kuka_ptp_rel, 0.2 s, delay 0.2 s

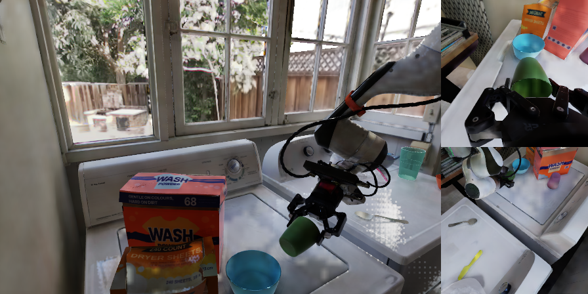R joints -47 36 31 -124 28 117 32, 430 40 63, -27 78 -57, 94 34 1, 76. Camera 34 437 465, 88 -36 -30, -38 -93 1

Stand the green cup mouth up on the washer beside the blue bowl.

PTP_REL {A1 3.42, A2 -5.95, A3 0.65, A4 -4.40, A5 -0.68, A6 6.07, A7 3.61}
GRIP(36.1)
